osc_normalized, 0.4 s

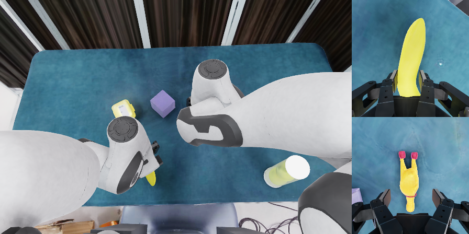R 452 -55 79, -1 0 -100, -75 -66 1, 70. L 307 148 53, 0 0 -100, -56 83 -1, 35. Camera 135 20 860, 39 2 -92, 3 -100 -1

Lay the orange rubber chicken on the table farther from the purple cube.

[0.013, 0.020, -0.231, 0.000, 0.000, 0.000, -0.65, 0.000, 0.000, 0.000, 0.000, 0.000, 0.000, 1.00]
